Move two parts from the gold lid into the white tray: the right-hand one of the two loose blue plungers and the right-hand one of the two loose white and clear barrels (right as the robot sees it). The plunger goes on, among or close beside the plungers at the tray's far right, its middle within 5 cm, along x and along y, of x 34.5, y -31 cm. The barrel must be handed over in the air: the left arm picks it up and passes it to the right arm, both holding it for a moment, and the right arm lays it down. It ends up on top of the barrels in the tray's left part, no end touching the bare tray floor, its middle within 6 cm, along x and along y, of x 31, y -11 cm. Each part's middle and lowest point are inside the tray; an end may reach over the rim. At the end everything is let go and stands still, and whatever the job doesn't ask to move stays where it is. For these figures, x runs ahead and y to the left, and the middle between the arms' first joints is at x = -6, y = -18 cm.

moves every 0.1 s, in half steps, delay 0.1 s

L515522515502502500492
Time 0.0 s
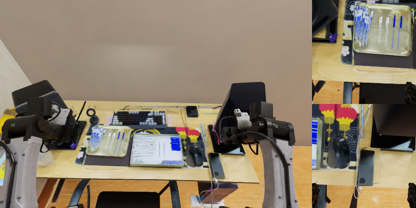C545 R587643343500588547600498502094 L410641343499587548600501501094

L528544530502502500492
L549576551506502500482
L558586572514500501486
L559594582522498501478
L556594594528496500485
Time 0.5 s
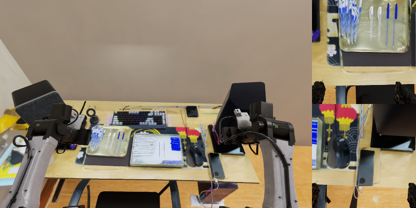C545 R587643343500588547600498502094 L421661349503591542600500493067

L550594595530494500478
L548596599532494500486
L544608597530496498484
L542618591528496498491
L533618580526496498495
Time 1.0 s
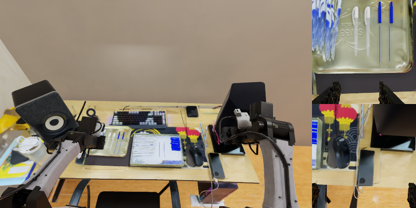C545 R587643343500588547600498502094 L430686358504589546600500491040

L529614576526496498500
L518588565524494498500
L511564555524494498500
L507522549524494498500
L505498540520496497500
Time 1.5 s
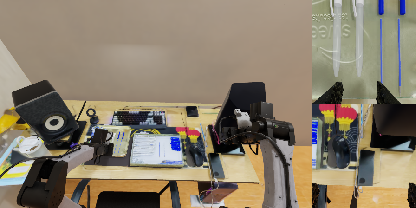C545 R587643343500588547600498502094 L434711364504587549600501492037

L504486532516496499500
L503490522510496499500
L501494514506496500500
L501496512
L501496510
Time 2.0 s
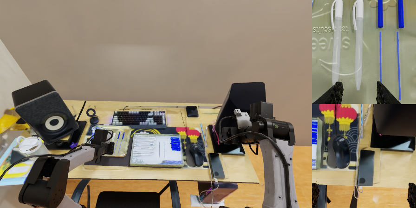C545 R587643343500588547600498502094 L435710367504584554600500493037

L501496510
L501496510
L501496510
L501498510
L499498510
L499498508
L499498508
L500498506
L500498506
L500498506
L500498506
L500498506
L500498506
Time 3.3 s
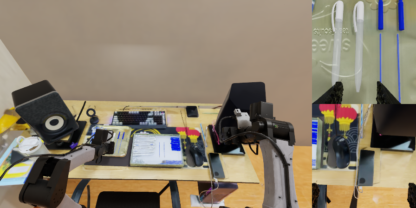C545 R587643343500588547600498502094 L435710368503583555600501494037

L500498506
L500496504
L500496504
L500496504
L500496504
L499510510502500500489
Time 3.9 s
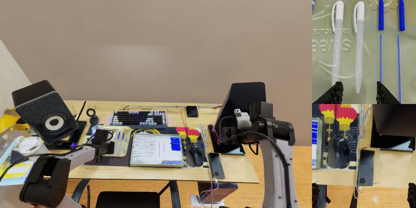C545 R587643343500588547600498502094 L435710368503583555600501494037

L497524518502500500489
L497536522502500500494
L496536524
L499522522
L499514518
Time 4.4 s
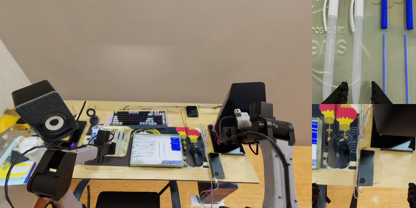C545 R587643343500588547600498502094 L435717370503584555600501494027

L497504512504502498492
L496504506500502500492
L496504502498502500495
L496504500
L496504500
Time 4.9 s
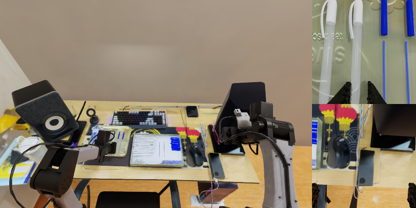C545 R587643343500588547600498502094 L435717372503582557600501494019

L496504500
L496504500498502500487
L496504500498502500487
L498504498498502500495
L498504498
L498504498
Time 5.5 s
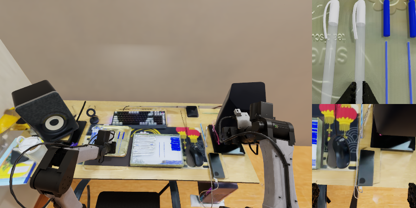C545 R587643343500588547600498502094 L435717372502582557600501494009

L498504498
R476520506500484502500 L498484498
R451540513500466504500 L500464498
R416568523502440506500 L504434496506518506500
R388574533507422510500 L508408495513534513500
R371572540513412513489 L517390491523554521500
R365566544517406515489 L525392490526566526500
